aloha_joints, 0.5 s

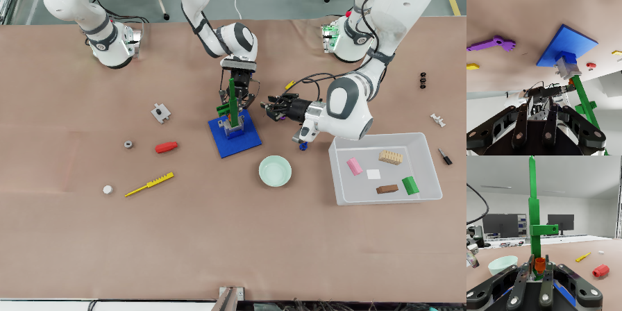R joints 78 49 1 -101 -91 88 151, 380 13 132, 98 -18 1, -18 -98 0, 26. L joints -12 22 -12 -126 -63 109 -21, 346 138 156, -52 -74 -43, 74 -64 20, 38. Camera 871 50 1022, -35 -4 -94, 0 100 -4
[-0.210, 0.377, -0.218, -2.195, -1.097, 1.900, -0.366, 0.44, 1.365, 0.847, 0.018, -1.757, -1.586, 1.529, 2.632, 0.30]

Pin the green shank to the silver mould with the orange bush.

[-0.211, 0.374, -0.218, -2.196, -1.097, 1.900, -0.366, 0.44, 1.367, 0.851, 0.015, -1.756, -1.596, 1.528, 2.638, 0.00]
